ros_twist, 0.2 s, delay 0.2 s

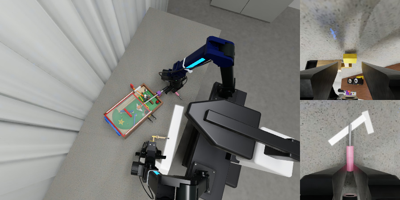R 271 -189 20, -15 9 -99, 49 87 1, 12. L 282 211 36, 17 -61 -77, 96 27 0, 40. Camera 303 190 962, 11 -26 -96, -92 -39 0

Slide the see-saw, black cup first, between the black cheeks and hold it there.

right_twist: {linear: {x: 0.000, y: 0.000, z: 0.000}, angular: {x: 0.00, y: 0.00, z: 0.00}}
right_gripper: {position: 0.000}
left_twist: {linear: {x: 0.004, y: -0.017, z: -0.024}, angular: {x: 0.00, y: 0.00, z: 0.00}}
left_gripper: {position: 0.040}
